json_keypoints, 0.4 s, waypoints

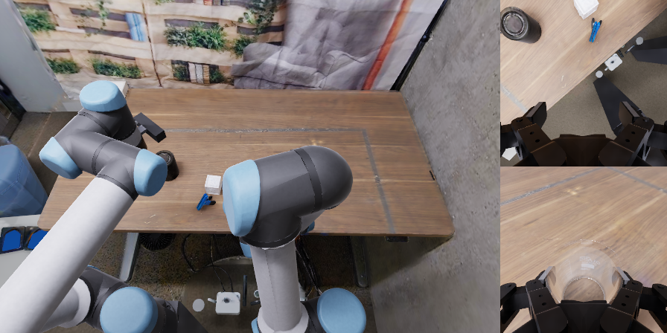R 437 -136 70, 59 -50 -64, -64 -76 0, 66. L 328 251 313, 0 -2 -100, -67 -74 1, 85. Camera -125 -35 1010, 57 0 -82, 0 -100 0
{"right": {"points": [367.2, -76.2, 146.5, 465.2, -102.8, 69.5, 409.6, -168.7, 69.7]}, "left": {"points": [328.2, 252.5, 432.6, 293.0, 211.5, 313.3, 363.2, 289.5, 311.9]}}

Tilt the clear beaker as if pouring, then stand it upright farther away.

{"right": {"points": [368.2, -76.1, 166.8, 453.4, -117.9, 89.8, 423.6, -153.3, 89.9]}, "left": {"points": [328.2, 252.5, 432.5, 292.9, 211.6, 313.2, 363.1, 289.6, 311.8]}}
